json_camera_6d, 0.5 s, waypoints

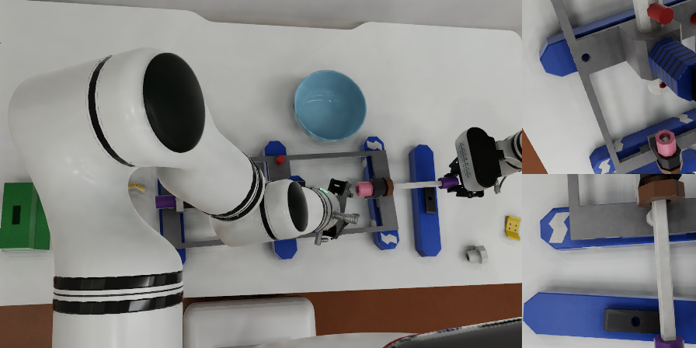R 384 16 912, -17 28 94, -11 -96 26, 22. L 134 57 749, 40 6 91, 19 -98 -2, 40. Camera 892, 17 -23 -96
{"right": {"position": [0.384, 0.016, 0.912], "rotation": [-0.979, 0.062, -0.196, -0.114, -0.958, 0.265], "gripper": 0.022}, "left": {"position": [0.134, 0.057, 0.749], "rotation": [-0.897, -0.181, 0.404, 0.190, -0.982, -0.018], "gripper": 0.040}}

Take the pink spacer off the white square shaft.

{"right": {"position": [0.385, 0.016, 0.912], "rotation": [-0.979, 0.062, -0.196, -0.114, -0.957, 0.265], "gripper": 0.000}, "left": {"position": [0.191, 0.016, 0.808], "rotation": [-0.901, 0.140, 0.410, -0.087, -0.986, 0.144], "gripper": 0.040}}
